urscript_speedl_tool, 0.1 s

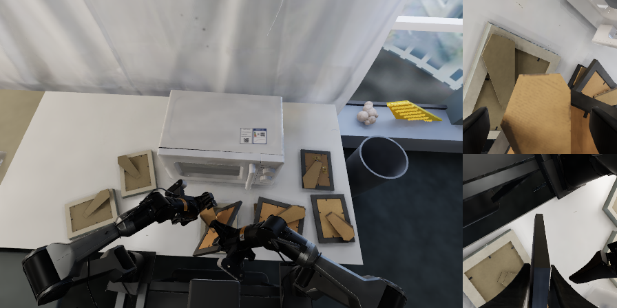R -24 767 69, -60 80 -5, -70 -49 52, 13. L -79 825 187, 47 87 17, 78 -49 39, 82. Camera 992, 2 90 43, 100 -2 0

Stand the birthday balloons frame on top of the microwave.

speedl(in_tool([-0.008, -0.002, -0.024, -0.04, -0.01, 0.12]), a=5) # right
rq_move(255) # right
speedl(in_tool([0.113, -0.046, -0.149, 0.17, 0.20, -0.10]), a=5) # left
rq_move(45) # left
